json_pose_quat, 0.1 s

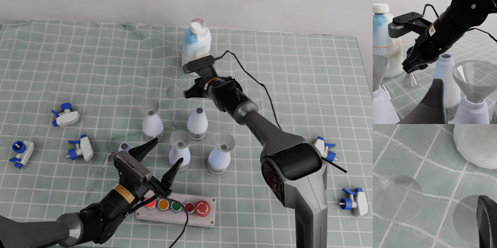R 538 -49 51, 64 27 -72, 38 -93 -1, 9. L 267 34 169, 79 -61 -7, -62 -79 0, 67. Camera -2 3 861, 44 -2 -90, 2 -100 3
{"right": {"position": [0.538, -0.049, 0.051], "rotation": [0.076, -0.911, -0.177, -0.365], "gripper": 0.009}, "left": {"position": [0.267, 0.034, 0.169], "rotation": [0.223, 0.691, -0.238, 0.645], "gripper": 0.067}}

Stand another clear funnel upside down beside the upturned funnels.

{"right": {"position": [0.539, -0.050, 0.051], "rotation": [0.075, -0.909, -0.179, -0.370], "gripper": 0.000}, "left": {"position": [0.265, 0.034, 0.164], "rotation": [0.221, 0.695, -0.240, 0.641]}}
